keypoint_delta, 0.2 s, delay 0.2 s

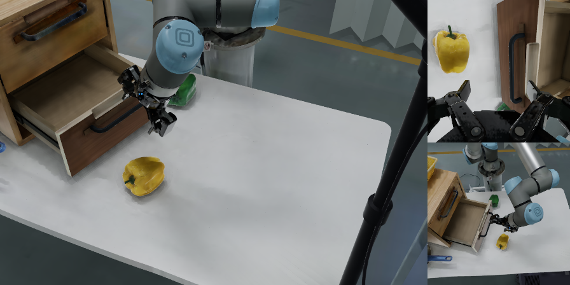R -161 764 795, -36 87 35, -61 -50 61, 88. Camera 929, 0 73 68, 100 0 0

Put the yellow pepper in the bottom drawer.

R464565481584484410570577448
